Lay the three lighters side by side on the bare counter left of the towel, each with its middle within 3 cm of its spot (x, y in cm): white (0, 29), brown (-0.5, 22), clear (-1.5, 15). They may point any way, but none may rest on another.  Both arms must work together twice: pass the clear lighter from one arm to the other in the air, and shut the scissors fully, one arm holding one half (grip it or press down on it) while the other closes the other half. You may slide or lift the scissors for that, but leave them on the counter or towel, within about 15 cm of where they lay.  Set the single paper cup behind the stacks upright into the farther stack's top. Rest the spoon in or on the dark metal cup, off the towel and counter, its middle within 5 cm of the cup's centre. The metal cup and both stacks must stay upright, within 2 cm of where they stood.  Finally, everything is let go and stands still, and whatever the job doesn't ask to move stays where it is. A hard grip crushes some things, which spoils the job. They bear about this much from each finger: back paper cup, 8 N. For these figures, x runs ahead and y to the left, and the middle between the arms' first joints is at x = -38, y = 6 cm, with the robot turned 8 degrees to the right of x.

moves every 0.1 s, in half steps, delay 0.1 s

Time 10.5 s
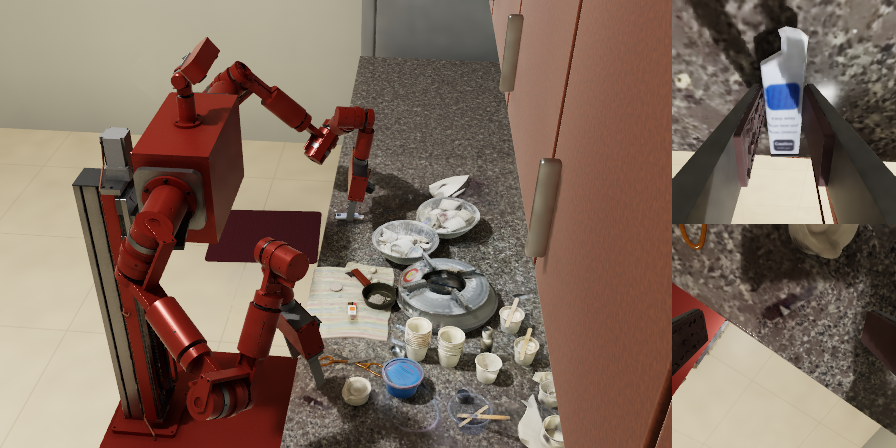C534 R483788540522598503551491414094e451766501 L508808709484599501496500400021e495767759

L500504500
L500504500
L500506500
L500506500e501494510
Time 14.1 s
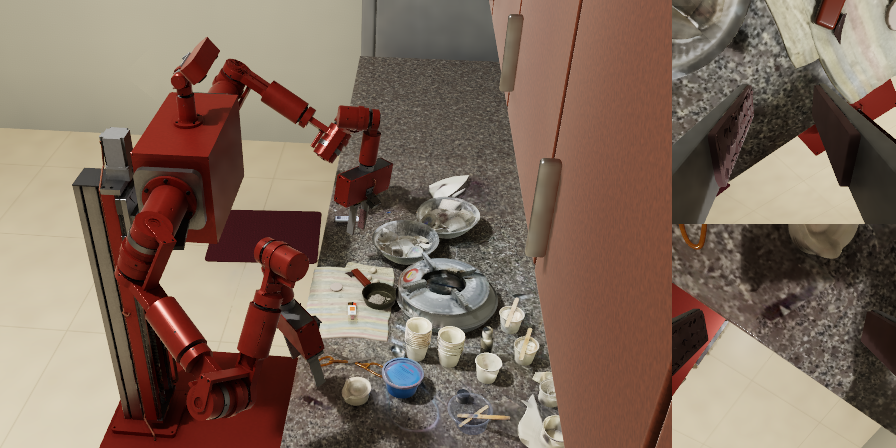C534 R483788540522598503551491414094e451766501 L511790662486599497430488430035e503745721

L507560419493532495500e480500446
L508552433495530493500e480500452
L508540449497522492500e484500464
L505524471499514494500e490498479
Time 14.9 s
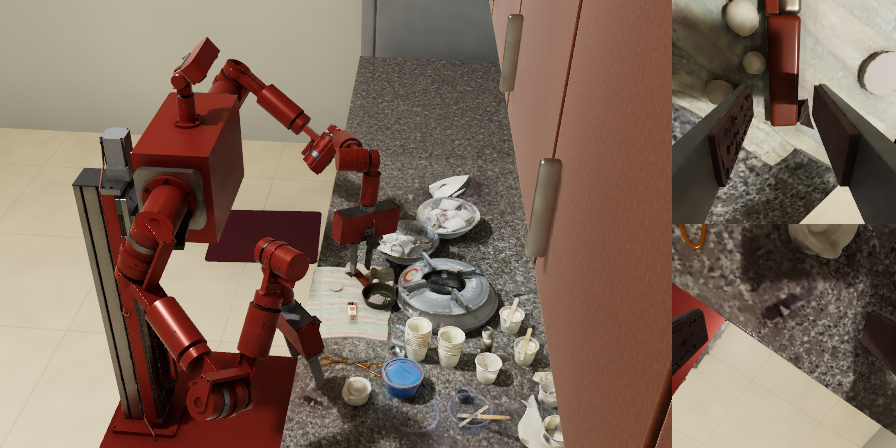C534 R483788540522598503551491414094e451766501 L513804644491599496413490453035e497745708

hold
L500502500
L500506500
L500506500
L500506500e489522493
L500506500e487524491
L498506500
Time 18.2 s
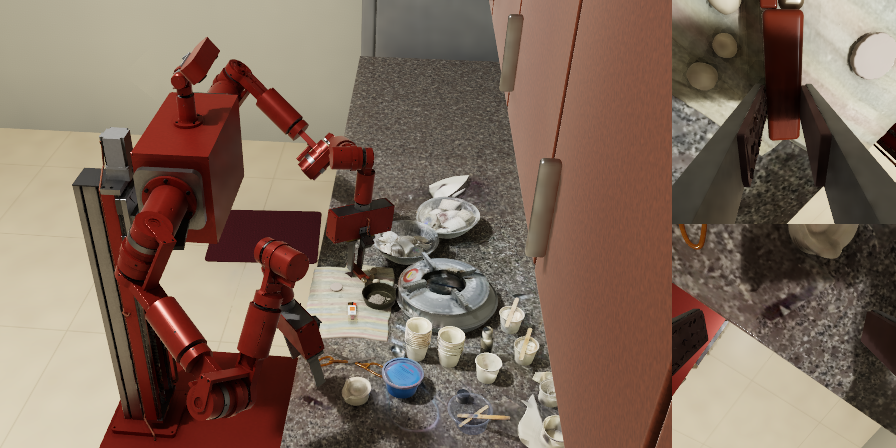C534 R483788540522598503551491414094e451766501 L509802647491599495414490450019e496752709

L493448565500464502500
L493448563500464500500
L493448563500464500500e519494546
L493448563500464500500e521486546
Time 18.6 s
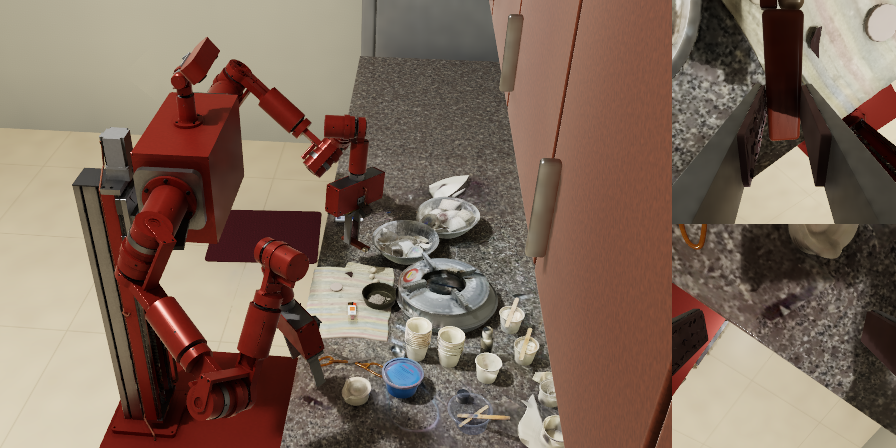C534 R483788540522598503551491414094e451766501 L507791660492599493431489428019e498754717

L495446565500464500500
L493446563500464500500
L496470535500480500500
L499494508e508488517
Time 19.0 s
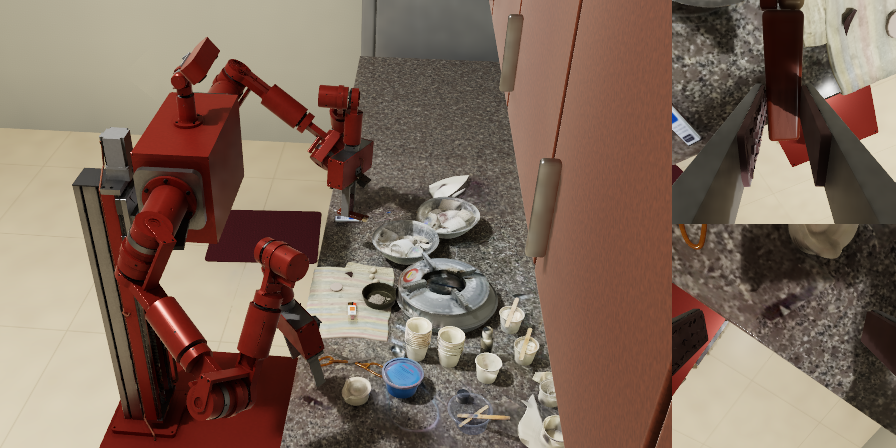C534 R483788540522598503551491414094e451766501 L506779673494599491453489412019e501752725

Le508488515
hold
hold
hold
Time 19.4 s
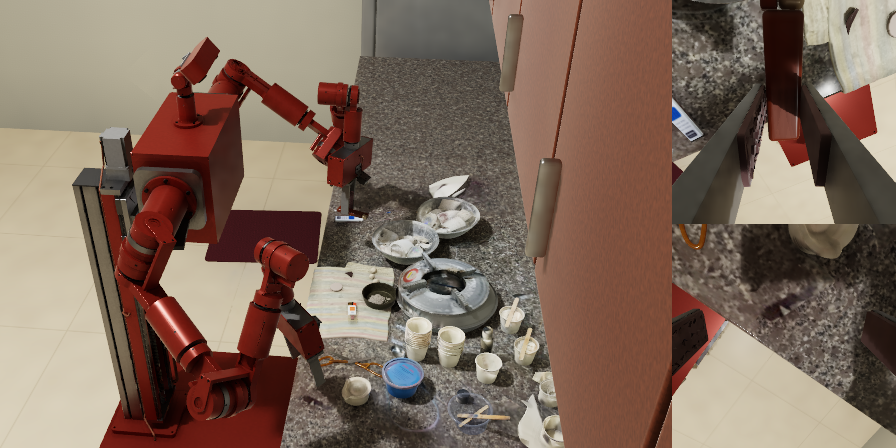C534 R483788540522598503551491414094e451766501 L505779674494599491452489413019e502751728

L505518509500490500500e500510516
L510560535500470498500e494542557
L507602564500452498500e485570598
L491620582502446500500e471576620
L477606579502452502500e464564611
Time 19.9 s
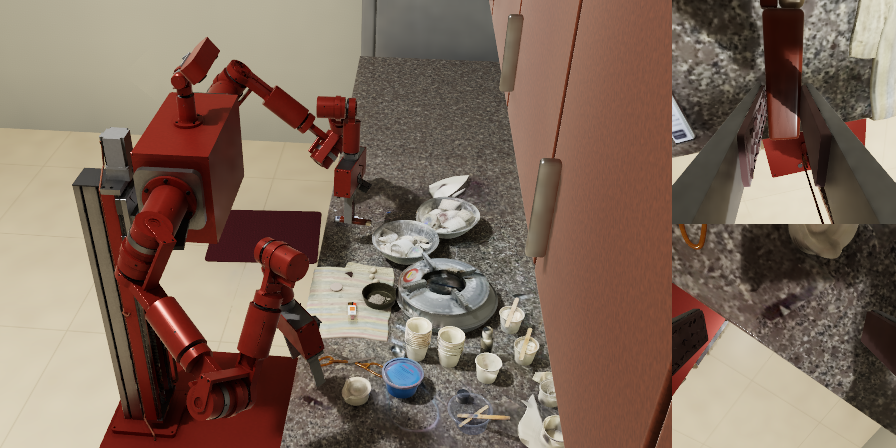C534 R483788540522598503551491414094e451766501 L507795683498599490478489403019e500760740

L476568553500470502500e472540574
L488528521500490502500e487516532
L499504506e492512501
hold
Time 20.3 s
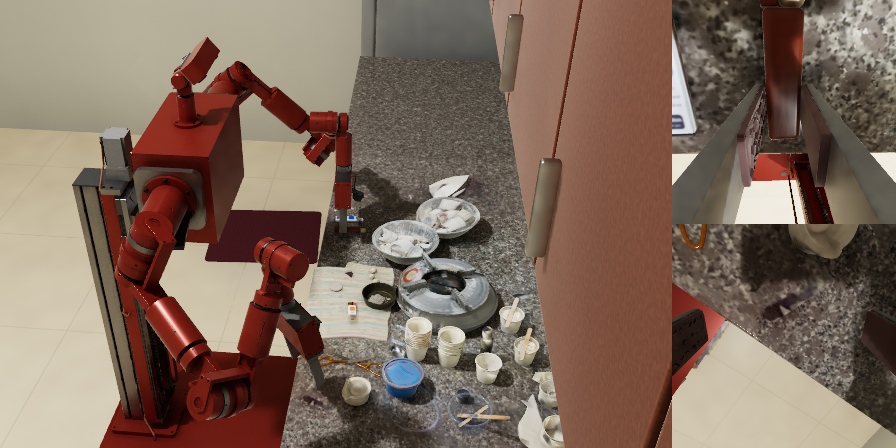C534 R483788540522598503551491414094e451766501 L503807692499599490496490401019e496767754

hold
Le496506496
Le495510494
Le495510494
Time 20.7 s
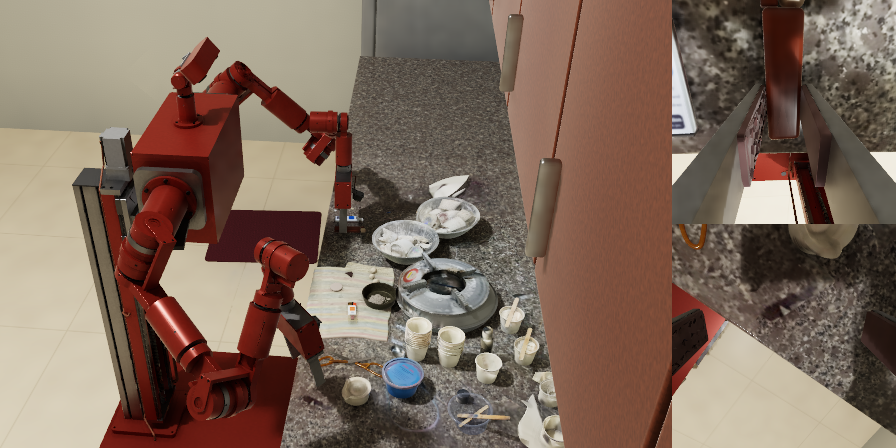C534 R483788540522598503551491414094e451766501 L503807692499599490496490401019e496767755

L500504500
L500506500
L500504500
L500504500
L500506500
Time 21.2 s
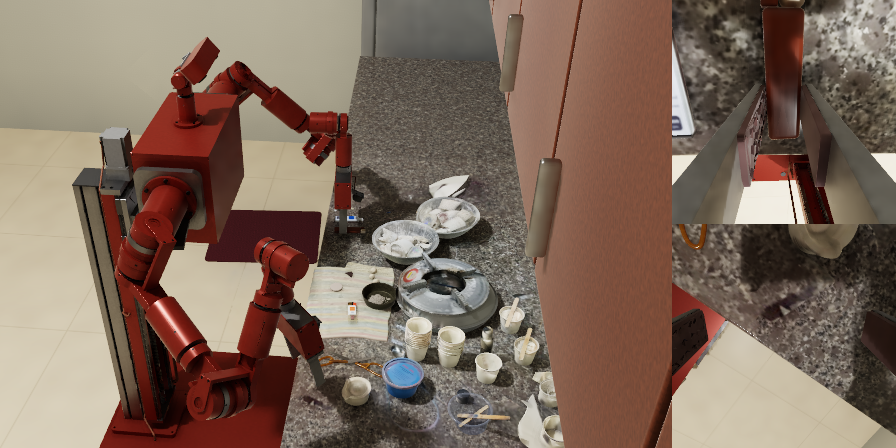C534 R483788540522598503551491414094e451766501 L503807692499599490496490401019e496767755

L498506500
L498504500e491514493
L500504500e491516491
L500504500
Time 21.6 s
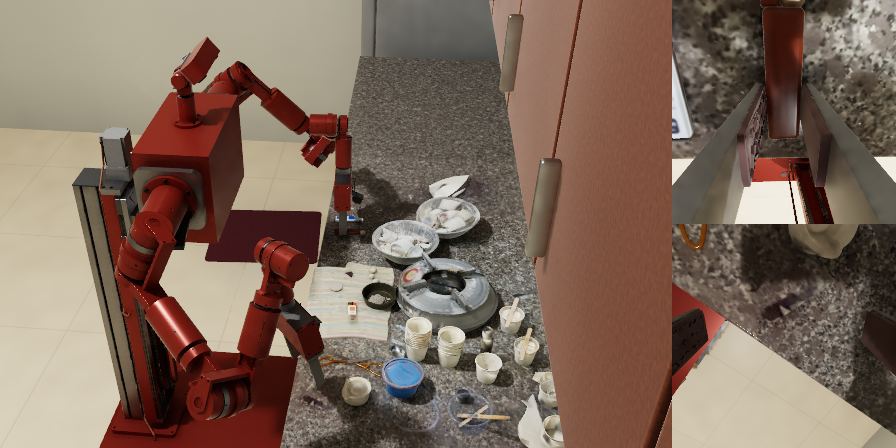C534 R483788540522598503551491414094e451766501 L503809692499599490496490401019e495769755

L500504500
L500506500
L500506500
Le493512491
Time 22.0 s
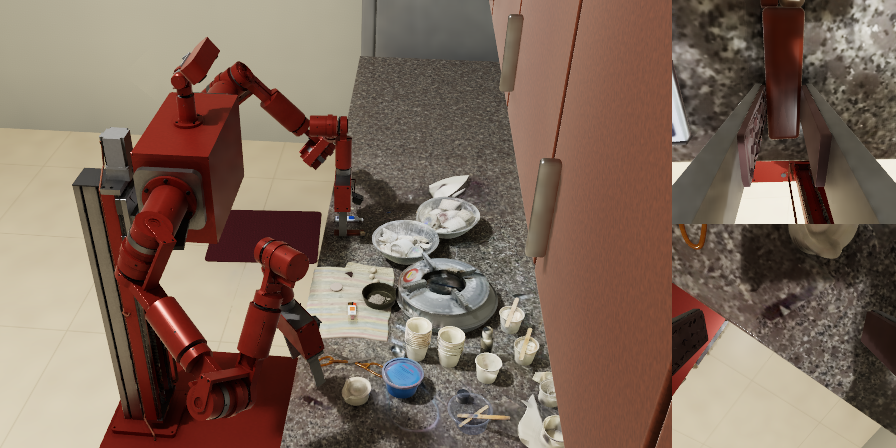C534 R483788540522598503551491414094e451766501 L503810692499599490496490401019e494770754

Le493512491
hold
hold
hold
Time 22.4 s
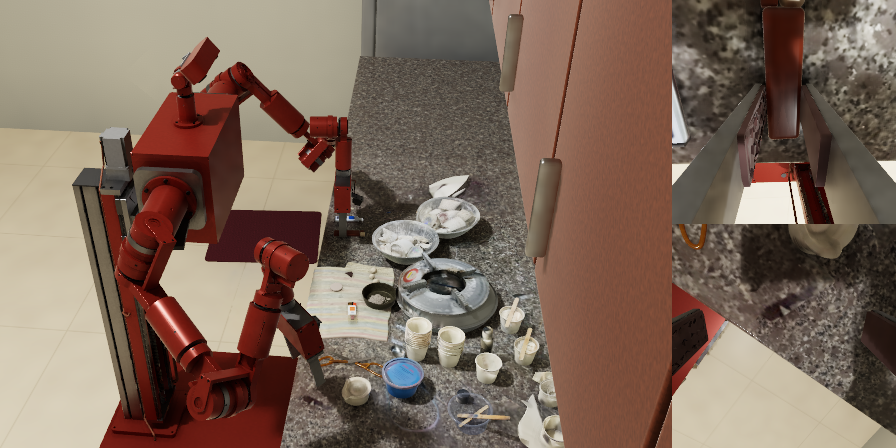C534 R483788540522598503551491414094e451766501 L503810692499599490496490401019e493772753

L500500500500500500516
L500500500500500500516
L500500500500500500506
hold
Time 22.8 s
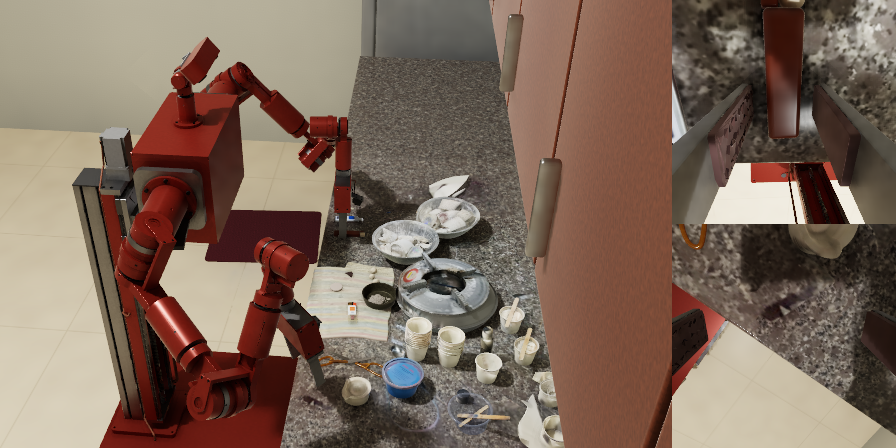C534 R483788540522598503551491414094e451766501 L503810692499599490496490401035e493771753

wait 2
L500482500
L500464500
L500436478500484504500e538440482
L499416456499468506500e535446438
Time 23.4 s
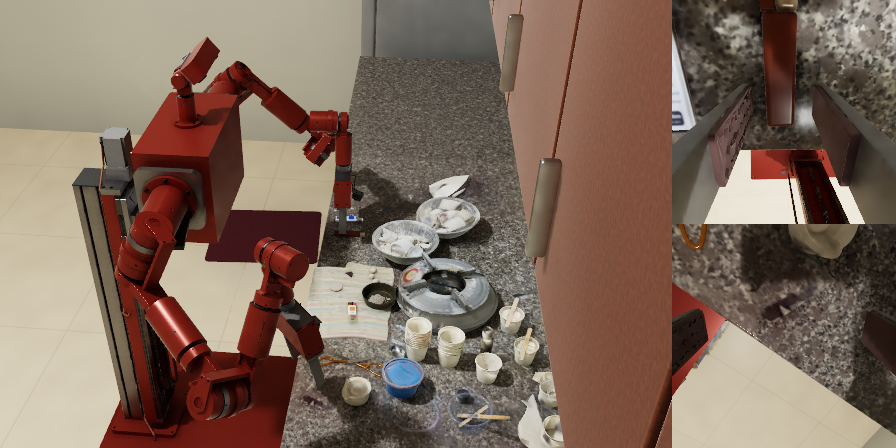C534 R483788540522598503551491414094e451766501 L503804691498599490499490400035e497765752

L498410446497466508500
L498410444499466510500
L498410444499466508500
L496410446499466508500
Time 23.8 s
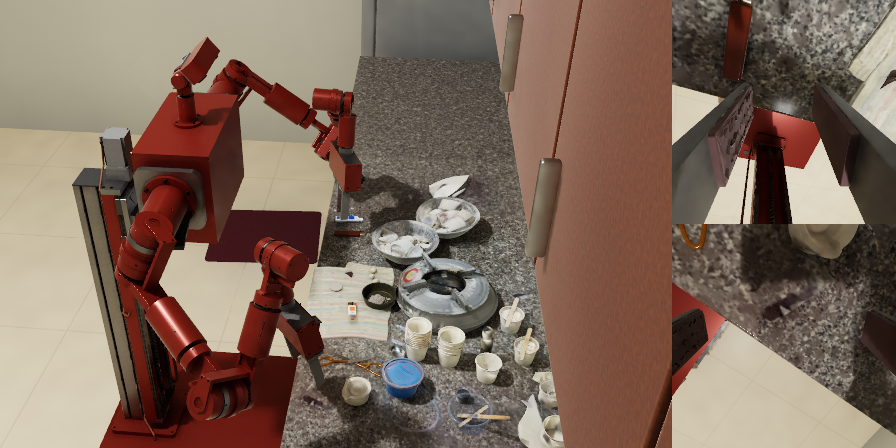C534 R483788540522598503551491414094e451766501 L502783678494599488530490405035e503751737

L496410446499466510500
L496410446499466508500
L499448470498482504500
L499488492
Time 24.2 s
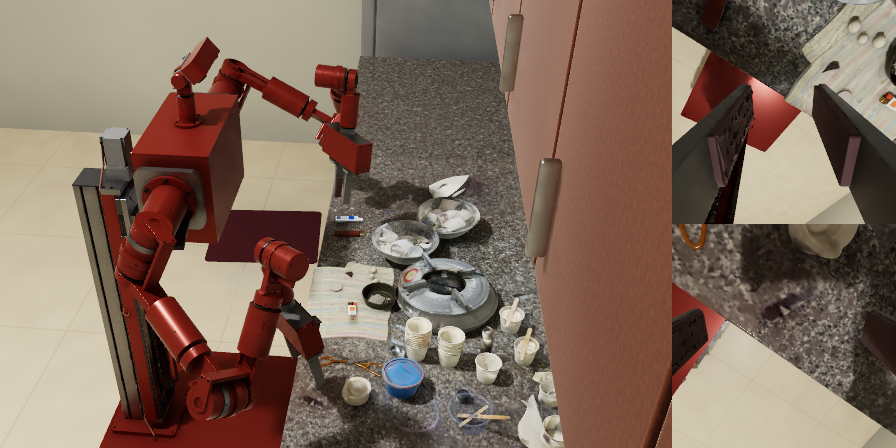C534 R483788540522598503551491414094e451766501 L502767669491599485550492414035e505740726

hold
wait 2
R502500504500498500500e502502502
R510502515504492500500e505504509
R518504532506484501500e510510517
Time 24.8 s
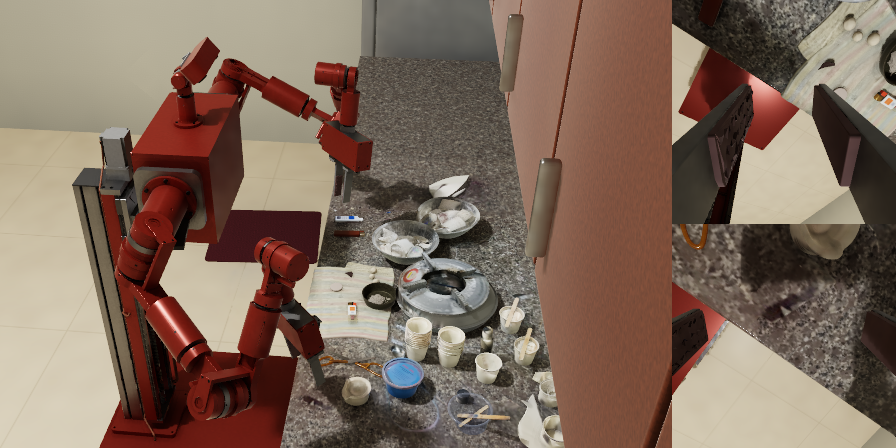C534 R484788541522597504553492416094e452767503 L502766668491598485550492414035e505738725

R525506545508478501500e517512526
R533508559512472501500e518518534
R538510568514468500500e521522542
R539512578514464500500e522524548
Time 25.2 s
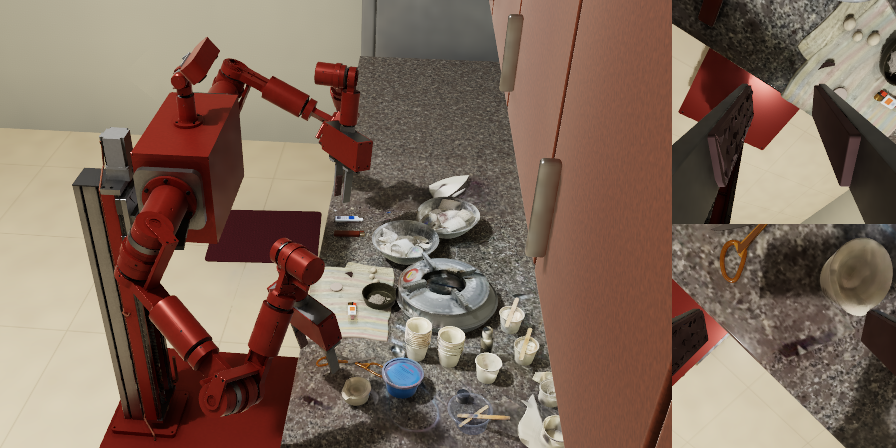C534 R490789551520597515568497426094e455769508 L502766668491598485550492414035e505738725

R540516584516462498500e522524554
R540518588516462496500e519526558
R538520590514462496500e519524560
R534522591514460496500e517522562
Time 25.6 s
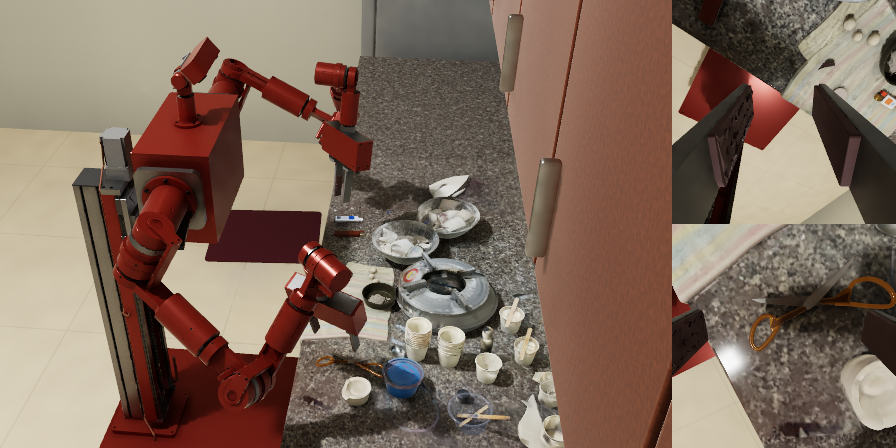C534 R499793569515594531586503449094e459775520 L502766668491598485550492414035e505738725

R528524589514462496500e511522563
R524526588513464494500e509520561
R519526582511466495500e505518558
R514524573509472495500e504514554
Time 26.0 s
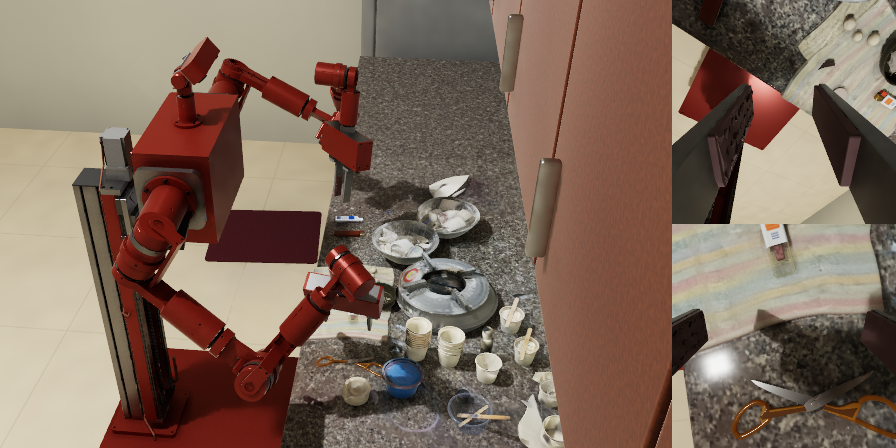C534 R505798588507590543597503477094e461779533 L502766668491598485550492414035e505738725

R511522563507476495500e501512546
R506520552506478495500e500510538
R504514538506484495500e499506528
R503508524504492498500e500504516
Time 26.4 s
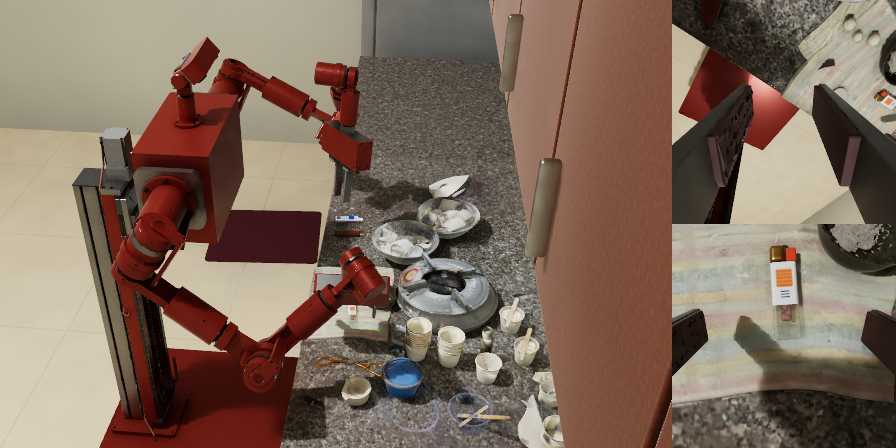C534 R507803602502587549600500496094e462781542 L502766668491598485550492414035e505738725

R499502508e501500506
hold
hold
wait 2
R502504502500498500460
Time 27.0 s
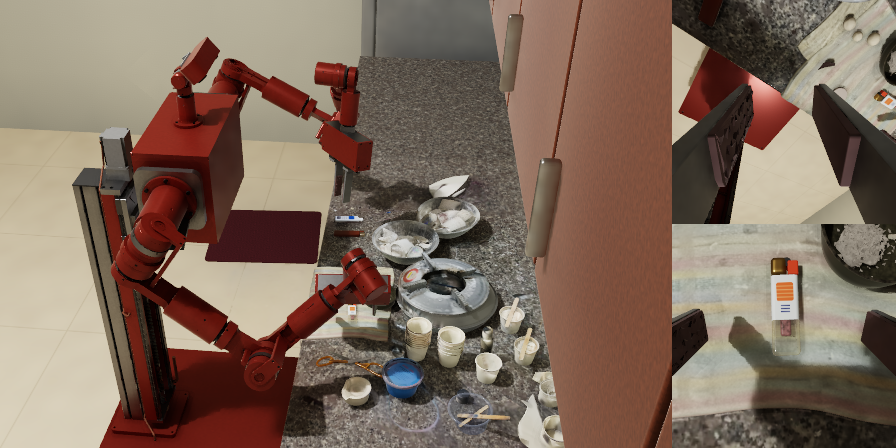C534 R507803603502587550600500497094e462782543 L502766668491598485550492414035e505738725

R502508502500498500460
R500506500500498500460
R500506500500496500475
R502506500498496502488
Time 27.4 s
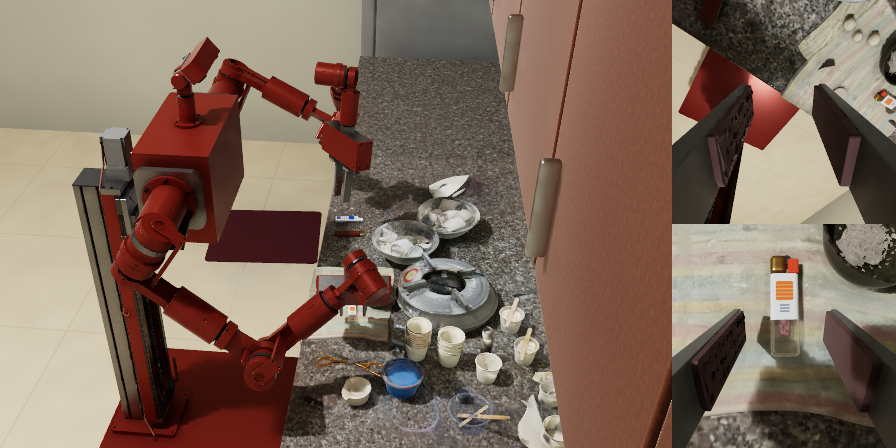C534 R508805603501587550600499499039e462782544 L502766668491598485550492414035e505738725

R502504500
R500504500
R500504500
R500504500
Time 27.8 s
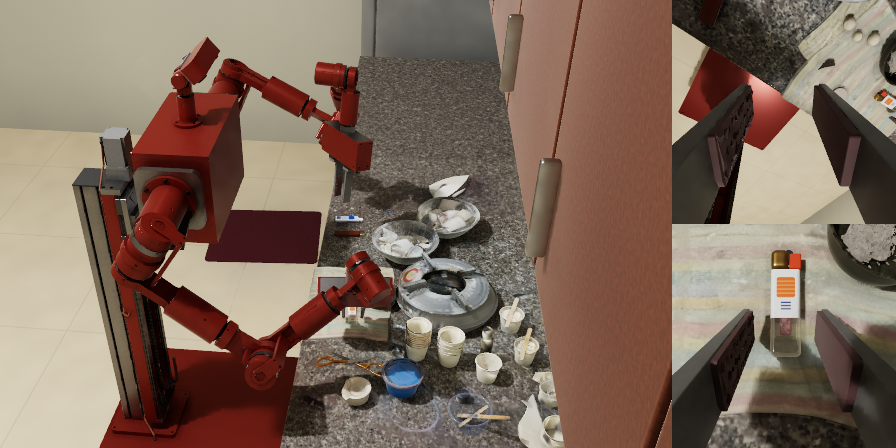C534 R508806603499587550600501500036e462782544 L502766668491598485550492414035e505738725

R500506500
R500506500e493508509
R500504500e493508511
R500504500
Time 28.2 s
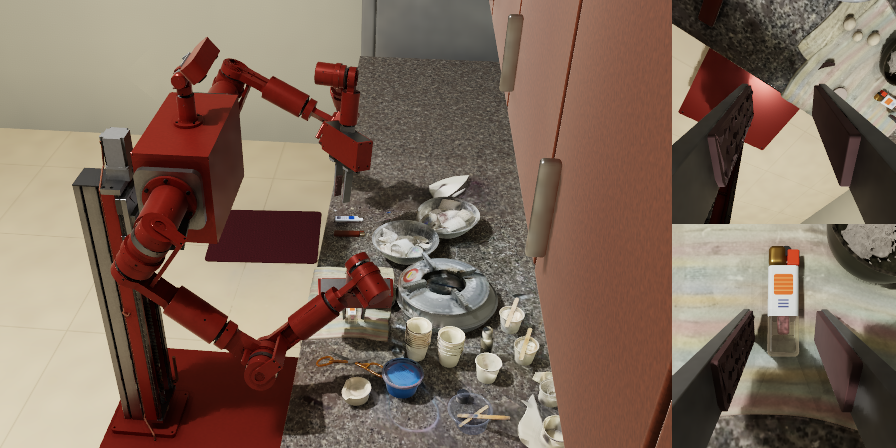C534 R508807603500587549600500500036e461782545 L502766668491598485550492414035e505738725

R500504500
R500504500
R500504500
hold
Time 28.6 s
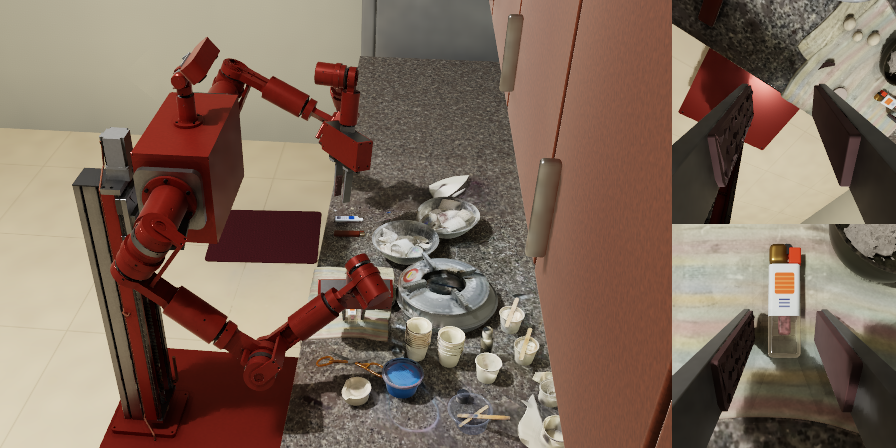C534 R508808603499587549600500500036e461783545 L502766668491598485550492414035e505738725

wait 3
R500500500500500498495
R500500500500500498495
R500500500500500500490
R500500500502500500490
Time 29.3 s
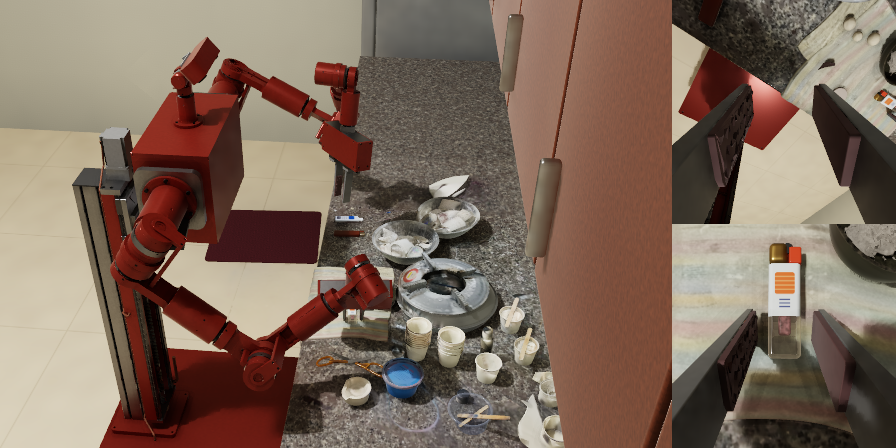C534 R508808603500587549600500500027e461783545 L502766668491598485550492414035e505738725

R500500500500500500490
R500500500500500500490
R500500500500500500490
R500500500500500500491
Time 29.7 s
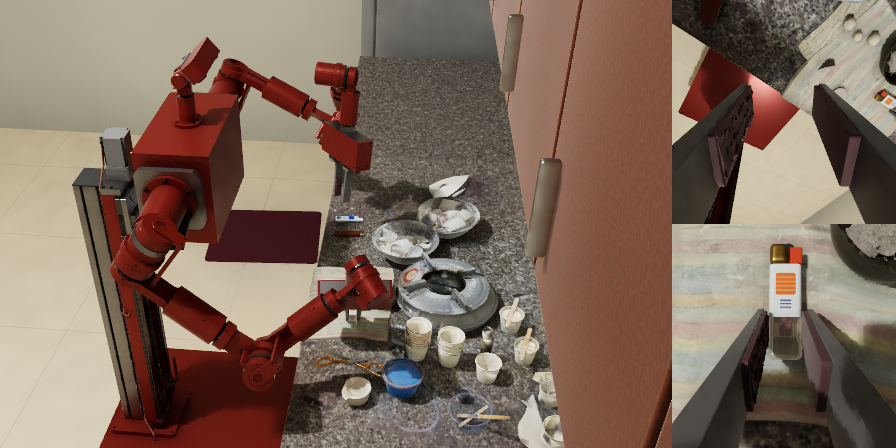C534 R508808603500587550600500501019e460783545 L502766668491598485550492414035e505738725

R500500500500500500495
R500500500500500500495
R500484500500500500495
R500470500500500500505
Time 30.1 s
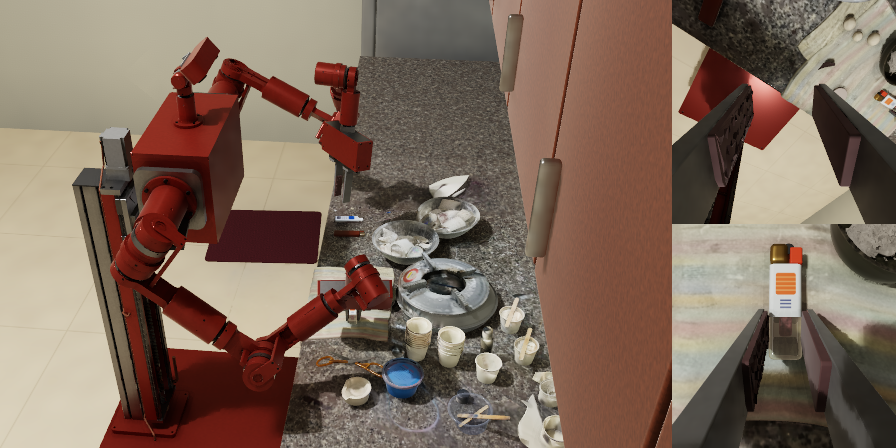C534 R507808603499587550600500500019e461783546 L502766668491598485550492414035e505738725

R487458532500516500500
R475450563500530500500
R472448574500532500500
R472448574500532500500
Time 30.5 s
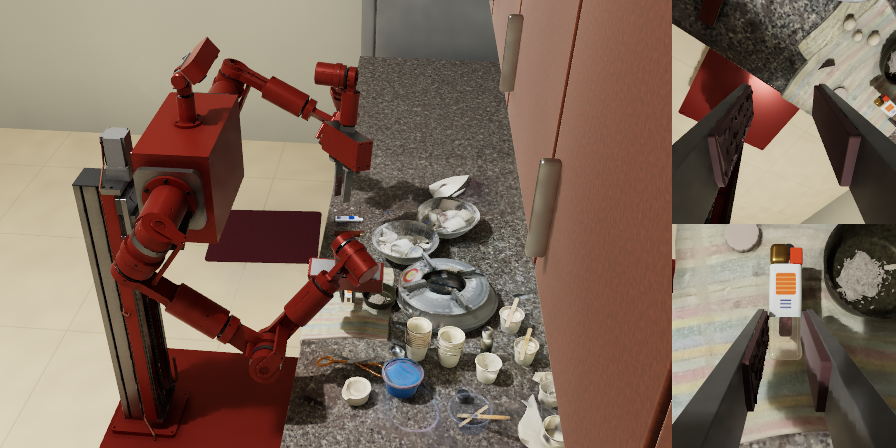C534 R505798612507587549599501485019e462782553 L502766668491598485550492414035e505738725

R470448574502532498500
R470448574500532498500
R470446574500532500500
R472446576500532498500
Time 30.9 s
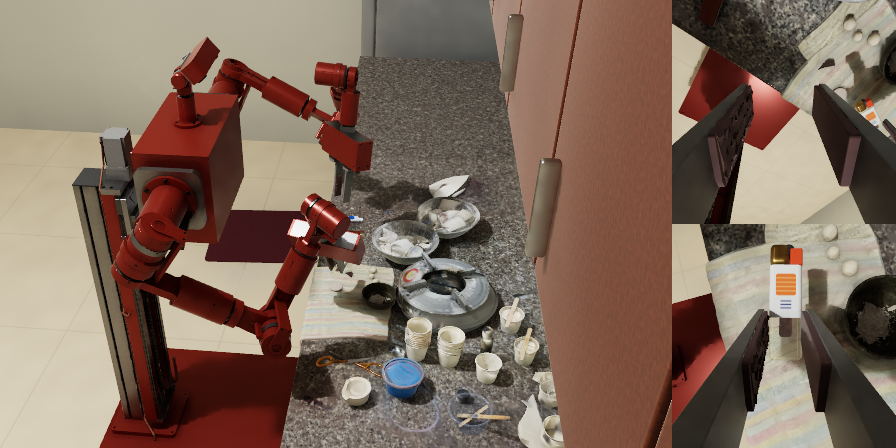C534 R498786629521587545590501456019e463779569 L502766668491598485550492414035e505738725

R485470544500516498500
R495492511e506492503
Re505498491
hold
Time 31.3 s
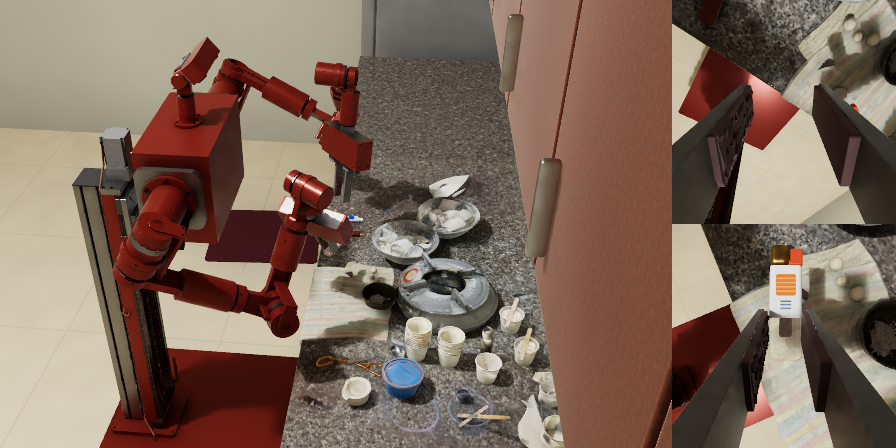C534 R495781635525587543587500450019e464775577 L502766668491598485550492414035e505738725

hold
hold
L499504488500492502500e499500494
L495514458499476508500e494502479
L493528424499460512500e490506463
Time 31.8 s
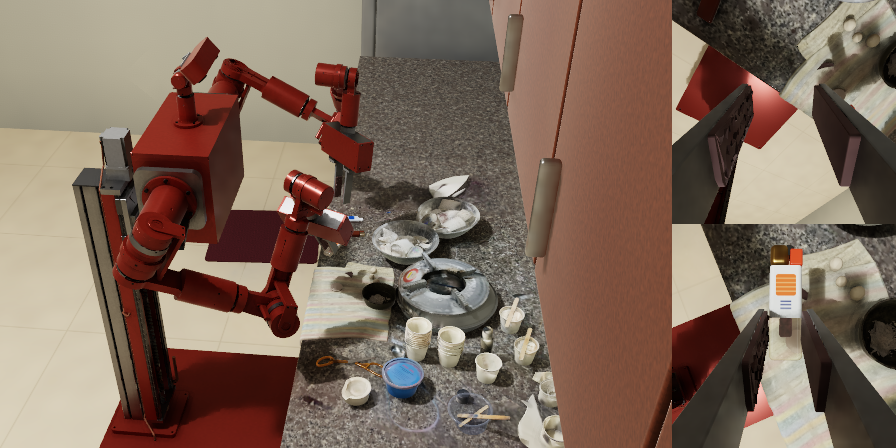C534 R495781635525587543587500450019e464775577 L502768665490598484558493419035e504739723

L493538406499450512500e485506453
L493538406499450512500e485508455
L495534422499458510500e486506461
L499522452499474506500e489506477
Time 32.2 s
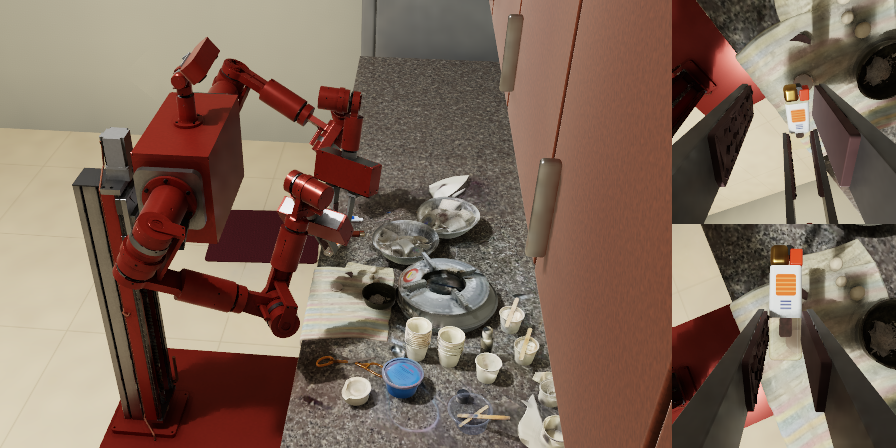C534 R495781635525587543587500450019e464775577 L500776645487597479584499445035e502740715

L500508482500490502500e497502490
hold
hold
hold
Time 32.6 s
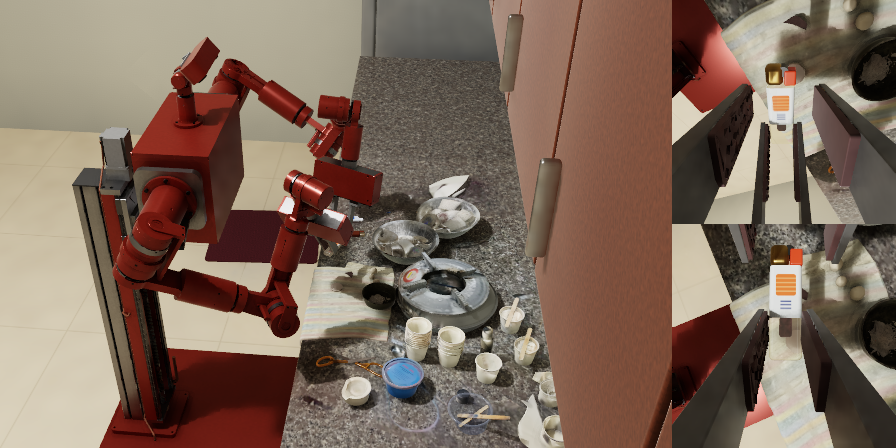C534 R495781635525587543587500450019e464775577 L500777643487597479586500449035e501740713

hold
L498504500
L496508498
L496508498
L496508498
L496508498e493518493
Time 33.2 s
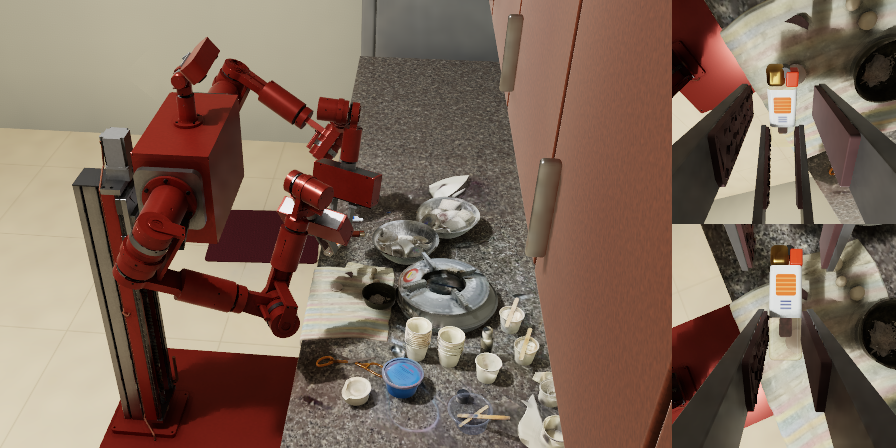C534 R495781635525587543587500450019e464775577 L500779643487597479586500449035e500742713

L498506500e491518491
L498506498
L498506498
L500504500
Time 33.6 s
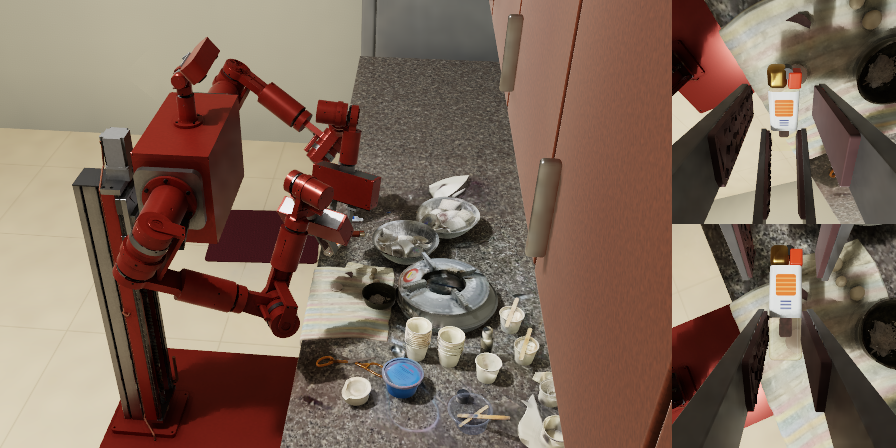C534 R495781635525587543587500450019e464775577 L499780643487597479587500450035e500744712

L500504500
L498504498
L500504498
L500504498
